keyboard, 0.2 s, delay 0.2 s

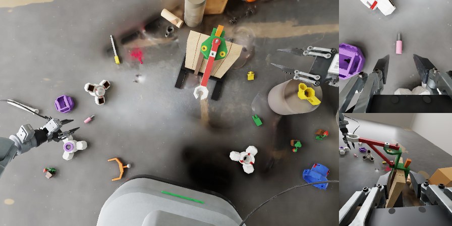R 263 527 182, -85 35 39, 30 -30 91, 36. L -484 887 8, 40 86 31, 66 -4 -75, 45. Camera 967, -5 100 7, 100 5 0

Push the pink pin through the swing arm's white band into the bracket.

L> a3 f5 s1 i1 j1
